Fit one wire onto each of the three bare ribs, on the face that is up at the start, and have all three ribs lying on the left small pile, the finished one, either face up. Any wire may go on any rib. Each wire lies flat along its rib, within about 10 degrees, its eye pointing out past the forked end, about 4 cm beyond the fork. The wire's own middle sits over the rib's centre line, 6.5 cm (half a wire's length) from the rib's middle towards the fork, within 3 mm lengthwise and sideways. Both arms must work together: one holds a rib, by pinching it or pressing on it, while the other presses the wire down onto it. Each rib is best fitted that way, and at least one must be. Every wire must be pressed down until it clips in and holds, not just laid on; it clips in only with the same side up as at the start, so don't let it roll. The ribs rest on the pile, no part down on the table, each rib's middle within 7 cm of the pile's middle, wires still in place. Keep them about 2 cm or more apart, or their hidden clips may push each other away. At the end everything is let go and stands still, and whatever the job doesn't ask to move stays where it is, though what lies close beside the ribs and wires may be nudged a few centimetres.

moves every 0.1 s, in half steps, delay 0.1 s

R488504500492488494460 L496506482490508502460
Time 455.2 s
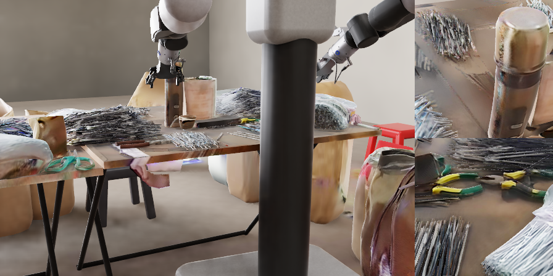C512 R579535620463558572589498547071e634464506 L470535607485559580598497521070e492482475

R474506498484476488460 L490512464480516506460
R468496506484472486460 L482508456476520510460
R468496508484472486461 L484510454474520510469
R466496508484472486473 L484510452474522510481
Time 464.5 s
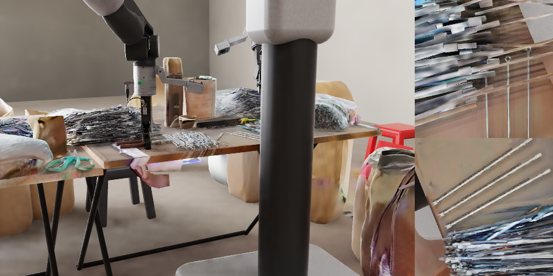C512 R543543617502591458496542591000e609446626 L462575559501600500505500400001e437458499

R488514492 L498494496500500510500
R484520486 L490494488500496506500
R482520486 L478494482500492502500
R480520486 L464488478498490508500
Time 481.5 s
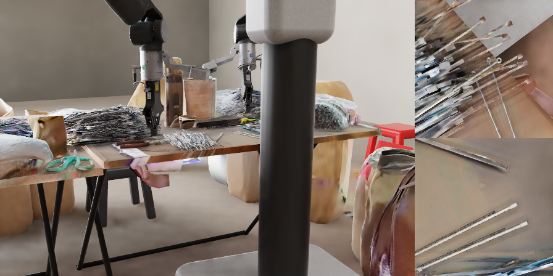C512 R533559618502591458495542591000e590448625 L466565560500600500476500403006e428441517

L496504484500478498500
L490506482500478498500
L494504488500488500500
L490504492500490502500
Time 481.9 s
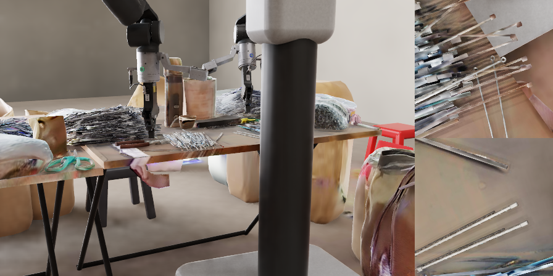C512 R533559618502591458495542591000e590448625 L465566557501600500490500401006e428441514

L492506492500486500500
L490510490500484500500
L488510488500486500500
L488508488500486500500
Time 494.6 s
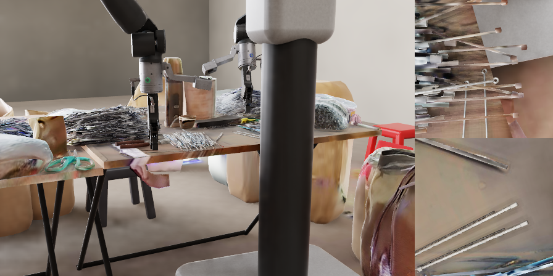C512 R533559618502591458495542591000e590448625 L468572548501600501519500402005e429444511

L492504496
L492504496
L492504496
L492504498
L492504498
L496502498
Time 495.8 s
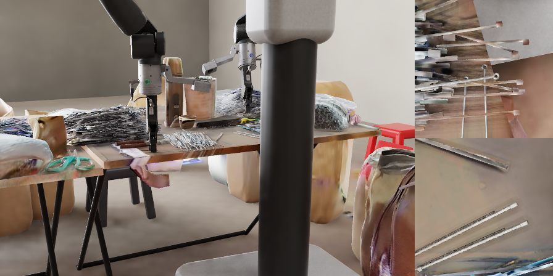C512 R533559618502591458495542591000e590448625 L466574548500600500519500402005e429444511

L500506500
L502506500
L502506500
L502506500
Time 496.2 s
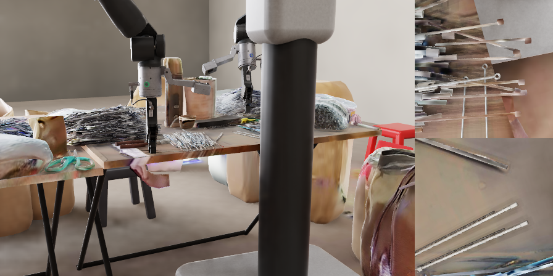C512 R533559618502591458495542591000e590448625 L466575547500600500519500402004e429445512

L502504500500500498496
L502504500
L502500500
hold
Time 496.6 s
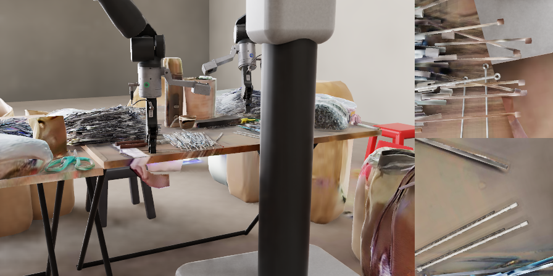C512 R533559618502591458495542591000e590448625 L466575547500600500520500402001e429445512

L502498500
L502498500500502500509
hold
hold
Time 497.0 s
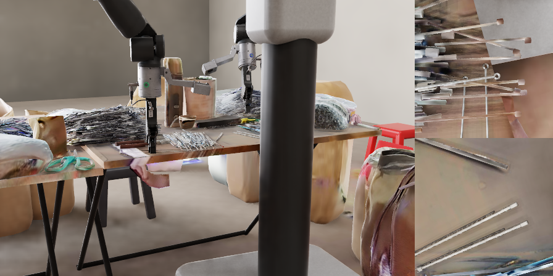C512 R533559618502591458495542591000e590448625 L466575547500600500519500402001e429445512

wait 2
R498502498 L500496500500500504500
R496504494 L500492500498500508500
R494506492 L486494498498500506500
R494508490 L472494496
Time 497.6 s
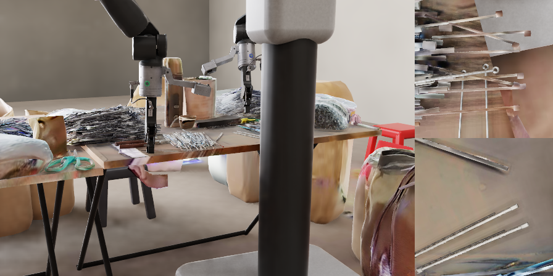C512 R533559618502591458495542591000e590449625 L465574547496600499519500402001e429445512

R494508490 L456490492500500508500
R494510490 L446488490498500516500
R492510490 L462476494498500510500
R492508490 L480464498
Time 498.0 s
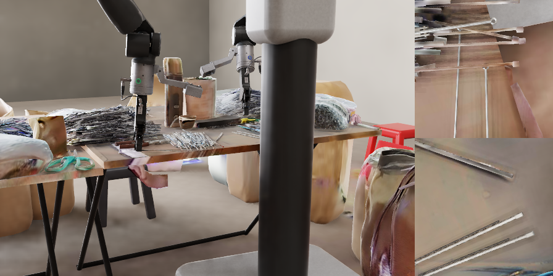C512 R531561616502591458495542591000e589450624 L457572545490599498519500402001e429442510

R492508490 L500458506500508500500
R492510490 L520460512500514498500
R494510490 L544472530502520496500
R494508490 L558482540502522496500
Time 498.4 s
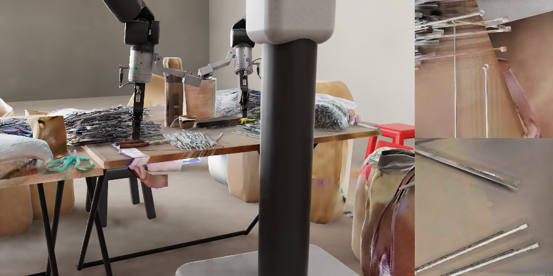C512 R530562614502591458495542591000e588451623 L457565546489599498512499401001e428438508

R496506492 L552490534500516496500
R496504494 L552494536500518496500
R496506494 L558496542500522498500
R494506492 L566496546500524496500
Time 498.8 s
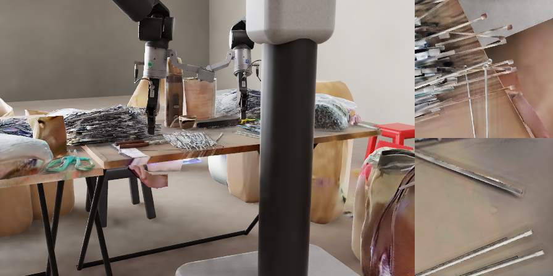C512 R529563613502591458495542591000e587452623 L467563553490600499498498400001e428442514

R494506492 L566496546500524496500e510534544
R494506494 L564496546502524496500e512536544
R496508494 L564498544502522496500
R496508492 L560500544500522496500
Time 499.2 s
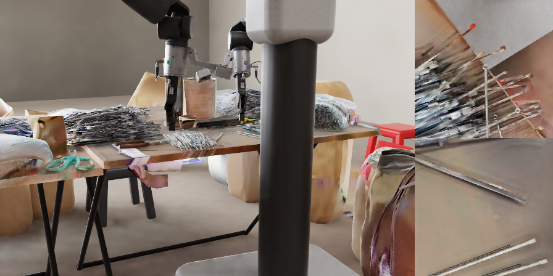C512 R528565612502591458495542591000e586453622 L480562562493600500481498402001e430448524

R494506492 L556500548500522498500
R494506494 L554500546500522498500
R496506494 L558500546500524498500
R496508494 L558502546500524498500
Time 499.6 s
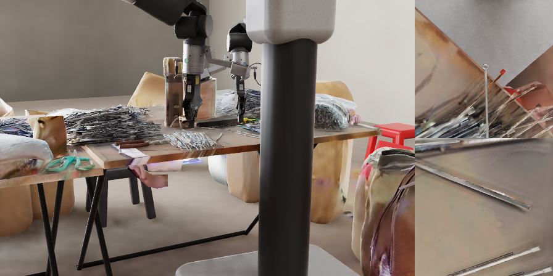C512 R527566610502591458495542591000e585454621 L492562570495600500465498406001e434453536

R496508492 L558504544500522498500
R496506494 L556506542502522498500
R496506494 L558508542502522498500
R494506496 L558510540500522500500
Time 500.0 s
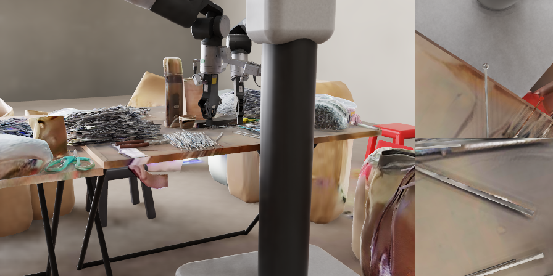C512 R527567609502591458495542591000e584455621 L504562578497600501450499413001e441458548

R496506494 L560512540500522500500
R496506496 L560512540500522498500
R498506496 L558512540500522498500
R498506496 L556510538500520498500
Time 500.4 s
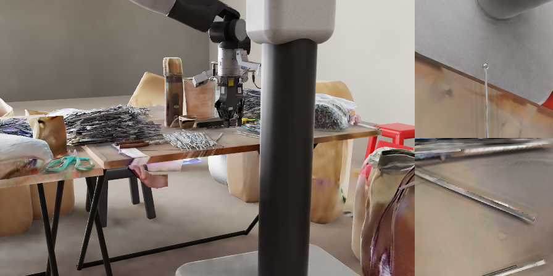C512 R526568609502591458495542591000e584456620 L517565585498600500436499423001e450461559

R500508498 L552508536500518498500
R500506500 L542506532500514498500e540496540
R500504500 L532504526502512500500e534492536
R500504498 L514504518502508502500
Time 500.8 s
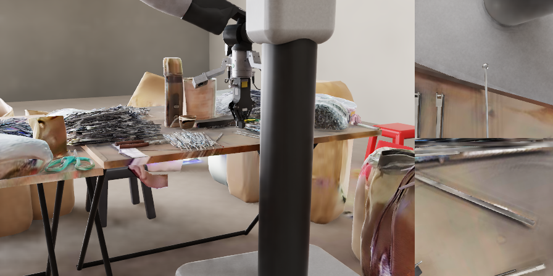C512 R525569608502591458495542591000e583457620 L527566590500600500427500431001e458462566

R502504498 L514504514500506500500
R502506498 L514504514500506500500
R502506498 L516504514
R502504498 L512502512500504500500
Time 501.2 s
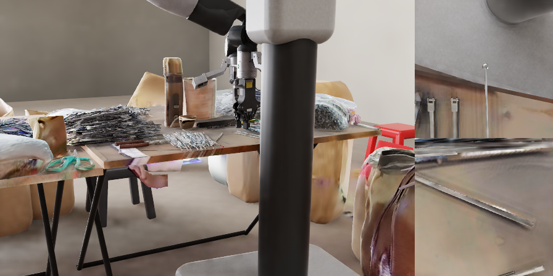C512 R525569608502591458495542591000e583457620 L530567592500600500424500435001e462462570

R502504498 L512502510e514490518
R502504500 L512502510500504500500e514488518
R500504498 L508502516
R500504498 L508504512502504500500
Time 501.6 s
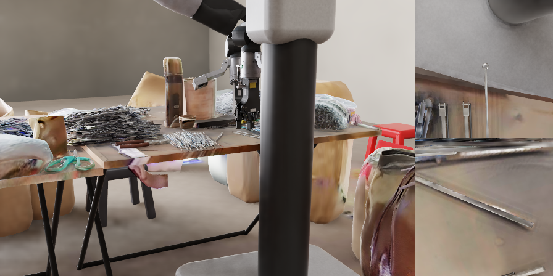C512 R525570608502591458495542591000e583457619 L533567594500600500422500438001e465461572

L506502508
L502502504
L498502504
L498502504
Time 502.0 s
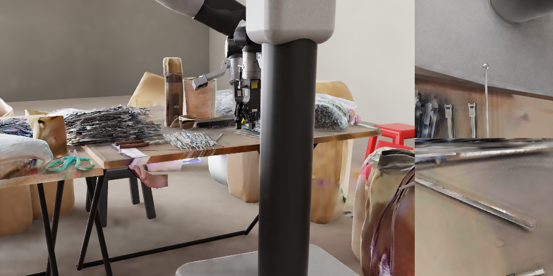C512 R525570608502591458495542591000e583458619 L534567594500600500421500439001e466461573

L498502504
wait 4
R500502500 L510508502
R500506500498502498500 L518514502
R500506500 L516510498
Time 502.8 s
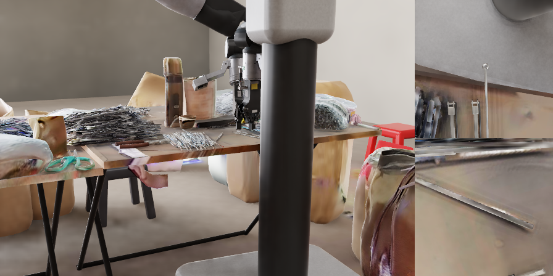C512 R526571608502591458495542590000e582458619 L535568595500600500421500439001e467462573

R500506500 L510508498
R500506500 L508510500
R500506500 L506510498
R500506500 L504510498
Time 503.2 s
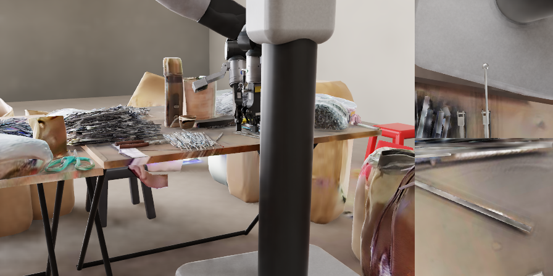C512 R526572608503590457496543590000e581459618 L537570595500600500421500439001e469463573

R500506500 L502510498
R500508500 L502508498
R500508500 L500506498
R500508500 L500504498
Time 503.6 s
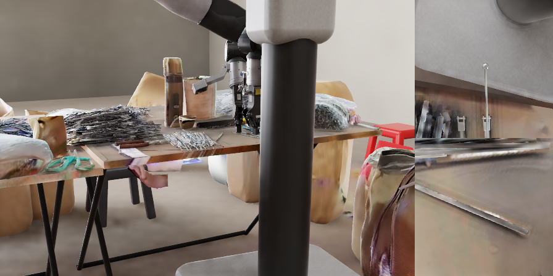C512 R525573608503590457496543590000e581460618 L537572595500600500421500439001e470464573

R500504500 L500504498
R502504500e508510496 L502504498
R502504500e510510496 L502508500
R502504500 L502510500
